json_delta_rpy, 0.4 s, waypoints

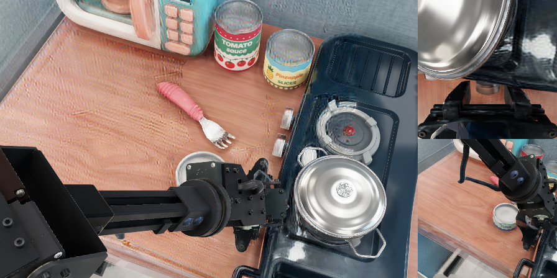R 287 -115 28, 42 4 -91, -90 -13 -42, 43. Camera 29 -170 611, 47 21 -86, 41 -91 0

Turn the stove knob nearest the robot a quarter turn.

{"arm": {"position": {"x": -1.3, "y": 0.1, "z": 1.4}, "rotation": {"roll": 0.4, "pitch": -0.2, "yaw": 0.1}, "grip": 0.87}}
